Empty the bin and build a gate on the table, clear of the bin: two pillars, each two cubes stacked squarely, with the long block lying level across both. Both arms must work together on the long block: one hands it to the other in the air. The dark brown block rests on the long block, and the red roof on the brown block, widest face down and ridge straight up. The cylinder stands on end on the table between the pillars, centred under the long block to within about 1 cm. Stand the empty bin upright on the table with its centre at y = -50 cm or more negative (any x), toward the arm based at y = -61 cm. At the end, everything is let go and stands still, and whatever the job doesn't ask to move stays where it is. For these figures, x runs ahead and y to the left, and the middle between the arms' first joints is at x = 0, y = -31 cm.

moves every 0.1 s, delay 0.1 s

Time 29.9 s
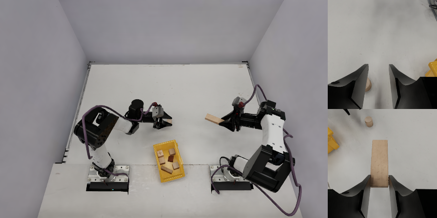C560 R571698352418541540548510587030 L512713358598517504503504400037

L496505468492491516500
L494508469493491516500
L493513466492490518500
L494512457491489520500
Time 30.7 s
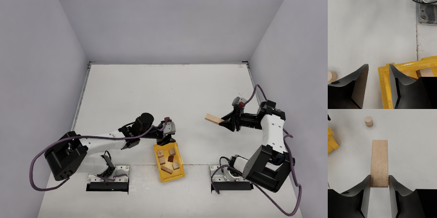C560 R571698352418541540548510587030 L515710334591541510511501401037

L497499471495490513500
L496496476496487512500
L495500476496486514500
L496501466496486516500
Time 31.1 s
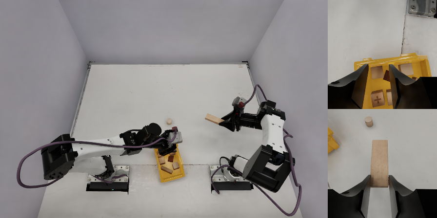C560 R571698352418541540548510587030 L516711323584553512515499401037

L497498473497489512500
L495503477497486512500
L494510477497485515500
L495512471497485516500
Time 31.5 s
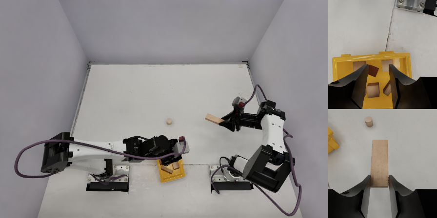C560 R571698352418541540548510587030 L517710311577563515519499402037

L497517475497488513500
L496524490498487510500
L494521502499488507500
L496521509500491504500
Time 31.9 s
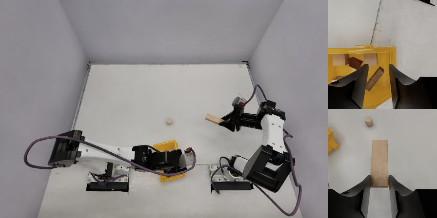C560 R571698352418541540548510587030 L518716302567573517525500403037

L497517511500493501500
L498517512500495500500
L498518512500495500500
L500515512500496499500
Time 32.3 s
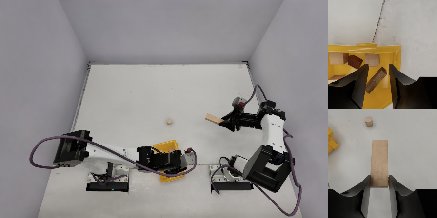C560 R571698352418541540548510587030 L517721303563575519528500404037

L501510509500497498500
L501508507500498498500
L501508506
L500509506
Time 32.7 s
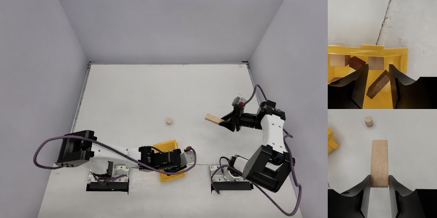C560 R571698352418541540548510587030 L518724305563575520531500405037

L499511506
L499509505
L499506504
L499503503
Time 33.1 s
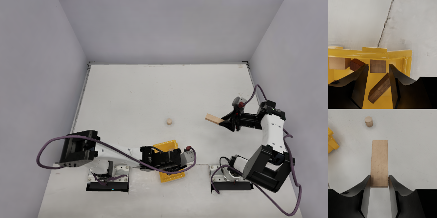C560 R571698352418541540548510587030 L518727306563575521531501405037

L498502502
L497503502
L497503502
hold
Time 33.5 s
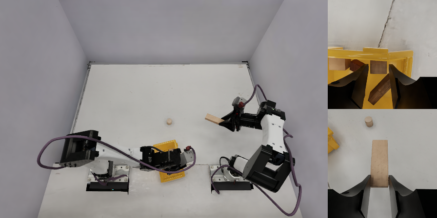C560 R571698352418541540548510587030 L518728307563575521531500405037

hold
L501498500
hold
hold
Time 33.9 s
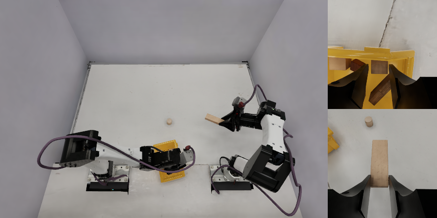C560 R571698352418541540548510587030 L518728307563575521531500405037

hold
L500500500
L501501501500501499500
L501504501500502499500
L501508501
L501507501
L502509500
L502510500
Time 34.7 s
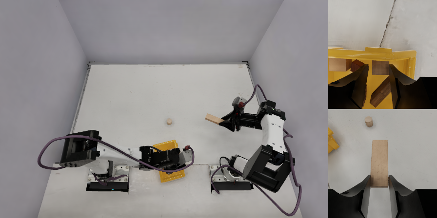C560 R571698352418541540548510587030 L518729308565574520530500405037

L501513500
L499513500
L499511500
L500509500
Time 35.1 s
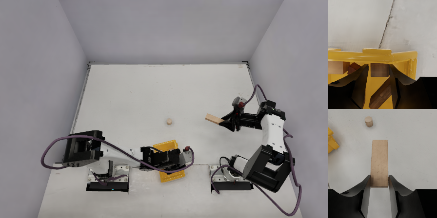C560 R571698352418541540548510587030 L518731307565574520530500405037

L501507500
L500506500
L500505500
L500505500
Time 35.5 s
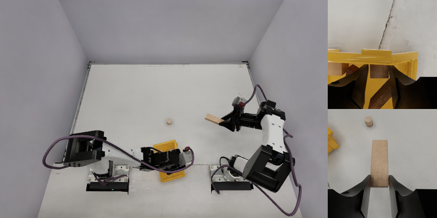C560 R571698352418541540548510587030 L518732307565573520530499405037

L499505500
L499505500
L499504500
L499503500
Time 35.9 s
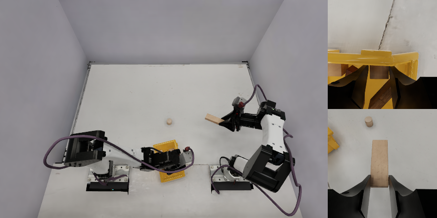C560 R571698352418541540548510587030 L518733307565574520530500405037

hold
hold
hold
hold
L500500500500501500463
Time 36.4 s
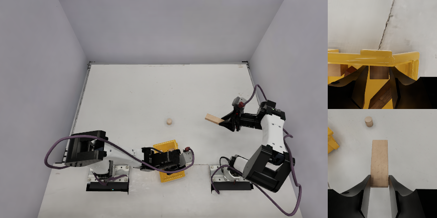C560 R571698352418541540548510587030 L518733307564574520530500405037

L500500500500501500463
L500500500500501500471
L500500500500500500471
L500500500500500500471
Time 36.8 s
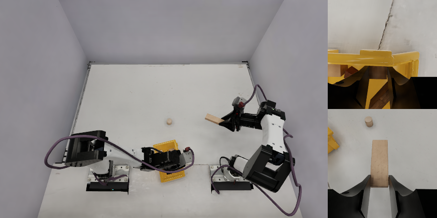C560 R571698352418541540548510587030 L518733307564574519529500404030

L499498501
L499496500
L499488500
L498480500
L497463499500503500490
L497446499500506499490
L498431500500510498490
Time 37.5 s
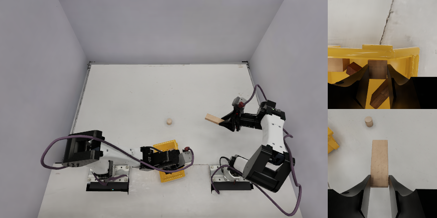C560 R571698352418541540548510587030 L517730307563575519528500404030

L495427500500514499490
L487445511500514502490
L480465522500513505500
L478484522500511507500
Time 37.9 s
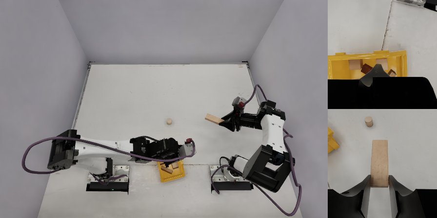C560 R571698352418541540548510587030 L519709311570570514520500402000

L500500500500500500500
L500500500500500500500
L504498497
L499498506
